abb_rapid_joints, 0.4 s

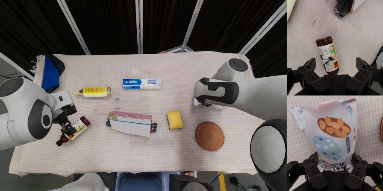R joints -10 19 3 -136 -2 153 52, 497 -315 50, -2 0 -100, -98 22 2, 66. L joints 14 -30 6 -167 0 132 29, 281 341 168, -8 -8 -99, -81 -57 11, 85. Camera 164 0 860, 37 4 -93, 8 -100 -1
T_ROB_R: MoveAbsJ [-10.3,18.5,2.5,-136.0,-2.1,153.4,51.8], vmax, fine, tool0;
T_ROB_R: g_MoveTo 65.5;
T_ROB_L: MoveAbsJ [14.4,-29.6,6.1,-167.4,0.3,132.0,29.1], vmax, fine, tool0;
T_ROB_L: g_MoveTo 85.0;

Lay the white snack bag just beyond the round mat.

T_ROB_R: MoveAbsJ [-9.4,22.6,1.9,-137.9,-2.4,160.3,54.0], vmax, fine, tool0;
T_ROB_R: g_MoveTo 25.9;
T_ROB_L: MoveAbsJ [18.4,-17.2,9.0,-167.6,-1.5,142.1,23.9], vmax, fine, tool0;
